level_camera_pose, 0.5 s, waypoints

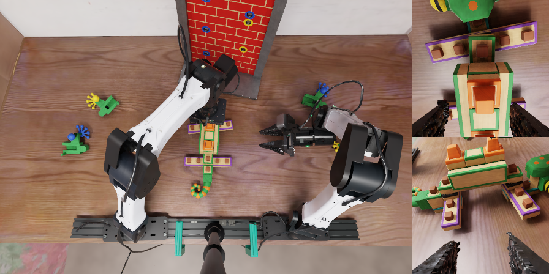R 175 764 268, -94 34 7, 12 12 99, 39. L 0 726 315, 2 100 2, 99 -2 -10, 46. Camera 873, -1 94 34, 100 1 0
R544691317406534507512512599039 L500681329502600502599498490046

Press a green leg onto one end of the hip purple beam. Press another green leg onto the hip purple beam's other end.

R582677324419546538551522583037 L484674325494598521597501524037
